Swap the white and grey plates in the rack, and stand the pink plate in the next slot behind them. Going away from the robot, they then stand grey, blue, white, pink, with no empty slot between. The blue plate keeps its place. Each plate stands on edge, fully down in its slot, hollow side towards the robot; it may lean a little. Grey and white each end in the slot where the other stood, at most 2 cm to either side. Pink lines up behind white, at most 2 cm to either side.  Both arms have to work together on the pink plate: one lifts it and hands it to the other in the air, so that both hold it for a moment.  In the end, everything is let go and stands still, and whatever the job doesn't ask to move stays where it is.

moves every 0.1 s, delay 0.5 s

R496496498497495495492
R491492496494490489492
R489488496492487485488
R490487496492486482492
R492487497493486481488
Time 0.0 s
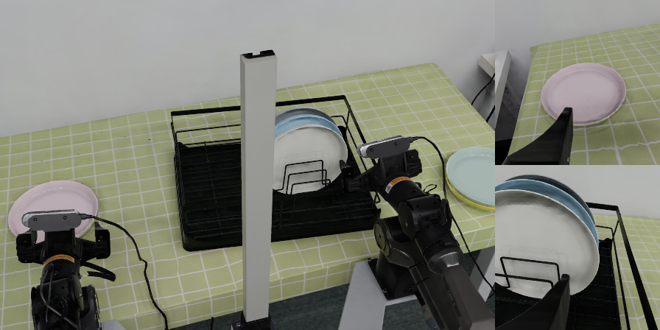C543 R560704470479531593596489525101 L421713431477535591597511520101

R493488497493486480491
R494489499494486480488
R494489500495486480492
R495490502496487480487
R495489503497487480491
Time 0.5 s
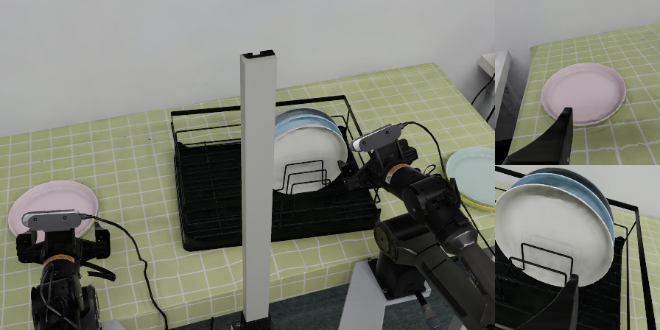C543 R555700467470543585587476543083 L421713431477535591597511520101

R495490505499487480487
R494490506500487479491
R493490508502486479487
R492490509502485479491
R489491509503486479487
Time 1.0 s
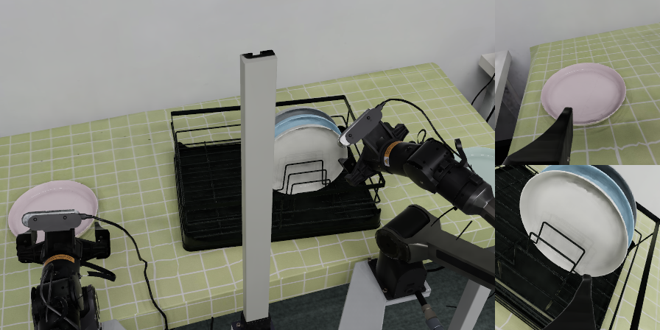C543 R551696466467558575567458562063 L421713431477535591597511520101

R486491509505486480490
R485491510507488482486
R487491511508491483490
R489492510506493487495
R491494508505495490491
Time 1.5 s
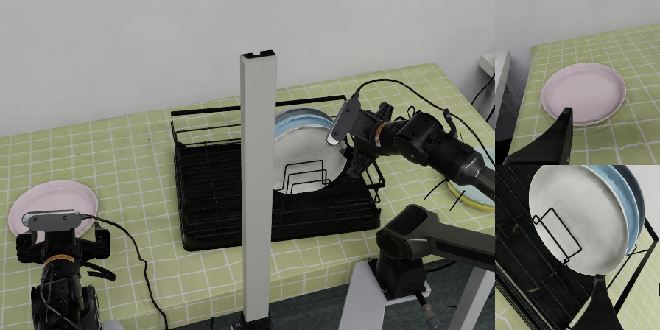C543 R548692468470566570539442571042 L421713431477535591597511520101

R492495506505496492491
R492496505505496492495
R493495505505497493500
R493495505505498494500
R493495505504498494500
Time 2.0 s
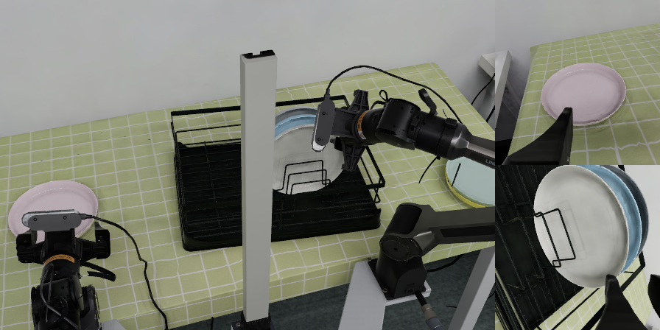C543 R543690471473566570515431570025 L421713431477535591597511520101

R495496505503499496500
R498497504502500497500
R500498503
R500498503
R500498502
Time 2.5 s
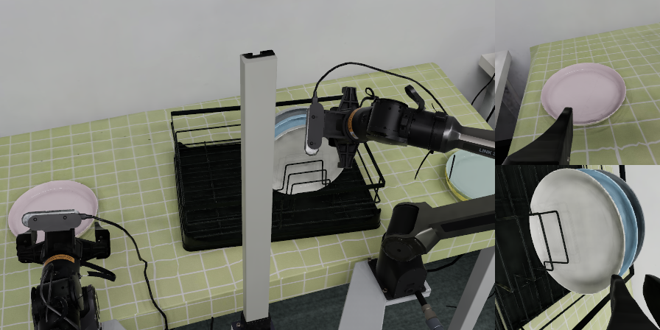C543 R539689472474564572503426567020 L421713431477535591597511520101

R500498502
R500498502
hold
hold
hold
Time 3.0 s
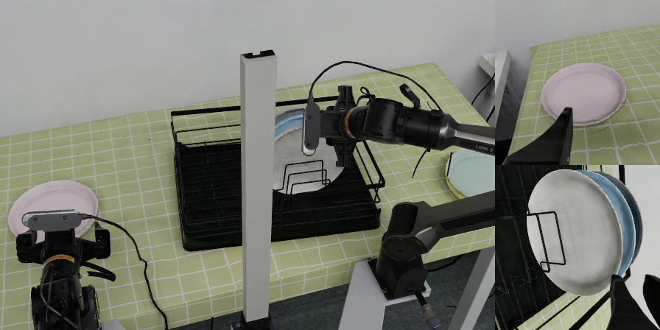C543 R539689472475564573501425566020 L421713431477535591597511520101

hold
R497507507
R495513512
R494513511
R493515510
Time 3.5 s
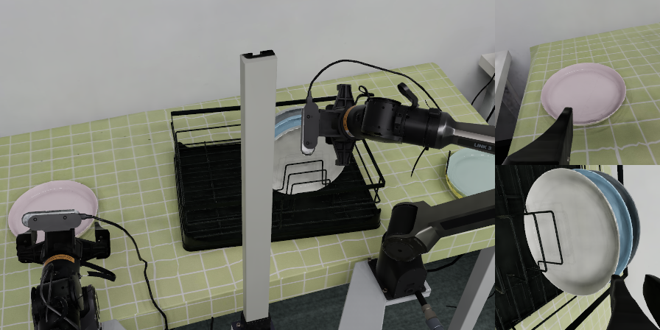C543 R539688473476563573501425566020 L421713431477535591597511520101

R494514509
R494513509
R495511508
R496508505
R497508505
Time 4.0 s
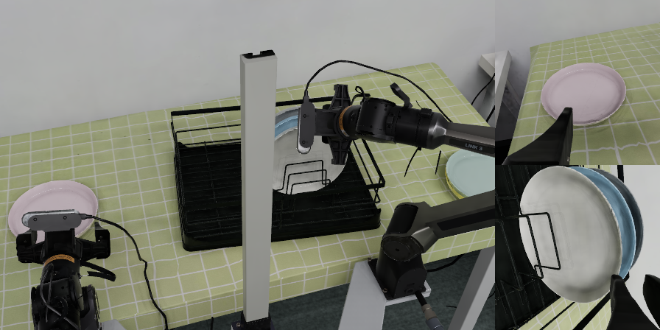C543 R537691476477563574502424565020 L421713431477535591597511520101

R498508505
R498509506
R498509506
R498507504
R499505501
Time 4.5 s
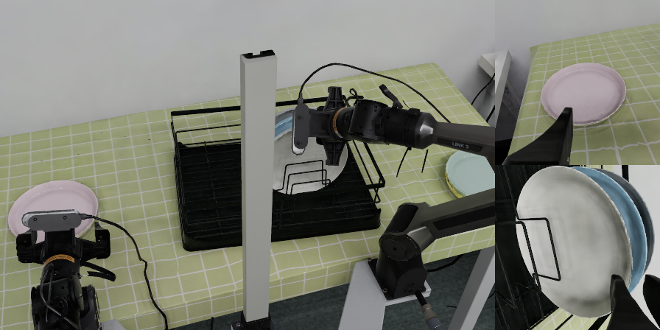C543 R535694479476563574502424566020 L421713431477535591597511520101

R500503500
R500503500
R500503499
R500503499
R500503499
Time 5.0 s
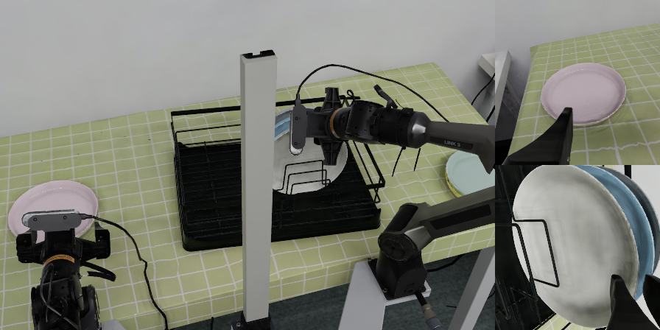C543 R535696481476563574501424565020 L421713431477535591597511520101

hold
hold
hold
hold
R500500500501500501480
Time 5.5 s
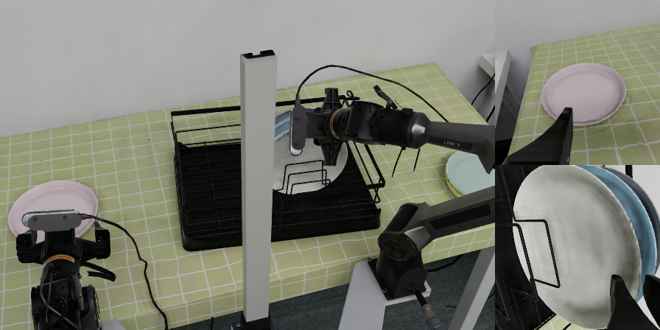C543 R535697481476563574501424566020 L421713431477535591597511520101

R500500500501500501480
R501501500500500500493
R502503499499500500495
R502503499499500500495
R501502498499500500495
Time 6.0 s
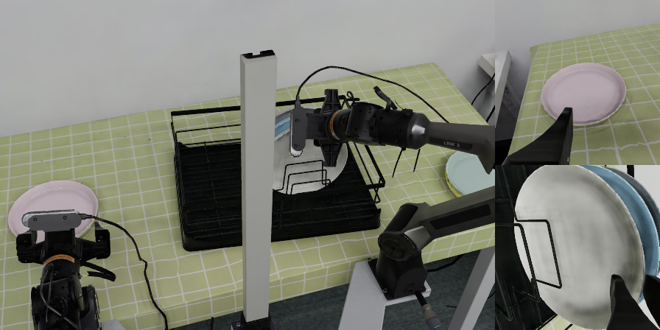C543 R534696482475562574501424564007 L421713431477535591597511520101

R501503498
R501503499
R502495498506502500495
R502488497514503501495
R502482497520504503495
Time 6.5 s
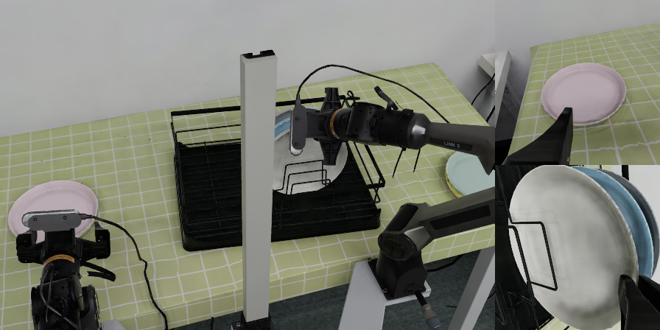C543 R534696482475562574502423564006 L421713431477535591597511520101

R503476500523505504495
R502462504518505504495
R501448506512503505496
R498437506507502505496
R497433505505500505496
R501432502503501509497
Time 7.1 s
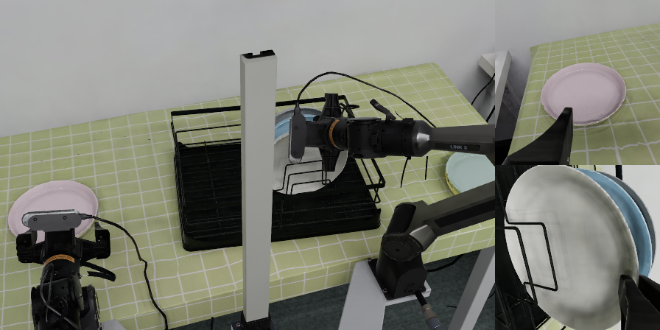C543 R535696480477551583501415553005 L421713431477535591597511520101

R506432500502501512497
R512430500501502518497
R516428500500502523497
R517428500499501527497
R516428500499500528497
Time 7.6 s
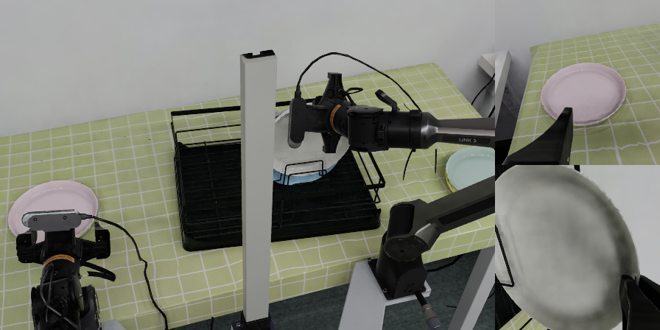C543 R534678481477544587504411546004 L421713431477535591597511520101

R509446499502499521497
R502462498504498513497
R499475498505498508497
R500479500506499506497
R500478500506499505497
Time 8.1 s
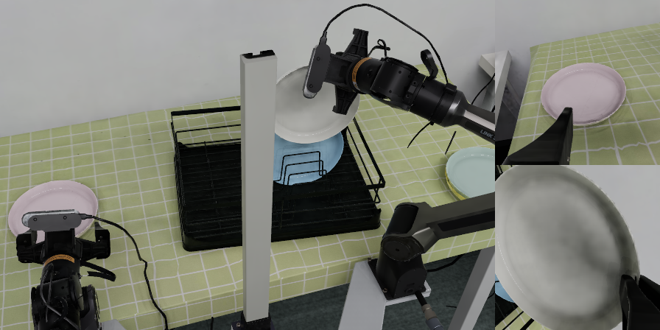C543 R541653482471543586531419551004 L421713431477535591597511520101

R500478500506500505497
R501482500505500505497
R501488500503500504497
R500493500
R500497500
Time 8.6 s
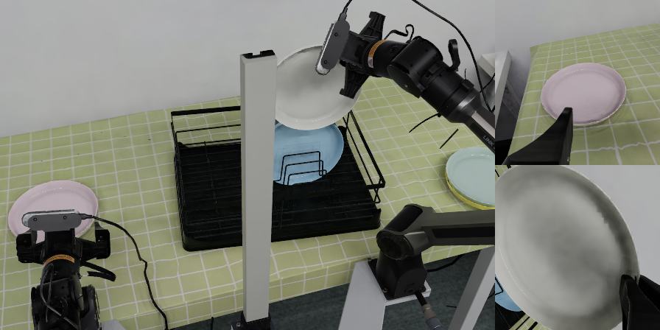C543 R541650481466541585534421551004 L421713431477535591597511520101

hold
hold
hold
R495499514500500497497
R490498528500500494497
